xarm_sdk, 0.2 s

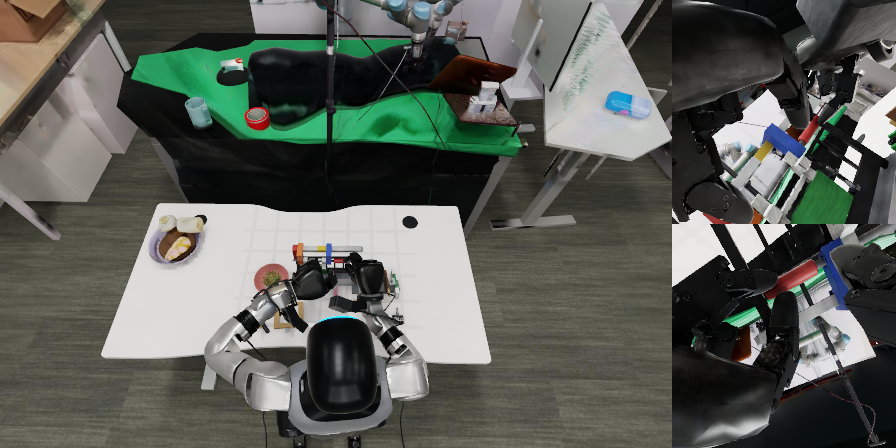R 372 -53 184, 76 49 -43, 50 -2 87, 10, tips -8 76 126, 3 94 122, -44 50 62. L 334 40 189, 77 -9 -63, 11 99 0, 76, tips -19 -41 127, -21 -130 126, -52 -47 58. Camera -146 11 1138, 57 -3 -82, -7 -100 -1
right.set_servo_cartesian([371.5, -53.4, 184.2, 116.2, -15.2, 115.5])
right.set_gripper_position(85)
right.move_thumb(-8.1, 76.4, 125.8)
right.move_index(3.2, 94.0, 121.6)
right.move_middle(-43.7, 50.4, 62.0)
left.set_servo_cartesian([334.0, 40.5, 189.1, -179.6, 50.9, 173.9])
left.set_gripper_position(646)
left.move_thumb(-18.6, -40.7, 126.6)
left.move_index(-21.1, -130.0, 125.9)
left.move_middle(-51.6, -47.3, 58.4)

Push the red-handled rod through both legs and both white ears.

right.set_servo_cartesian([372.6, -49.9, 184.1, 116.3, -15.1, 115.3])
right.set_gripper_position(0)
right.move_thumb(-8.1, 76.5, 125.8)
right.move_index(2.9, 94.8, 121.9)
left.set_servo_cartesian([333.9, 40.4, 189.0, -179.7, 50.8, 173.8])
left.set_gripper_position(692)
left.move_thumb(-18.6, -41.0, 126.6)
left.move_index(-20.9, -129.2, 126.0)
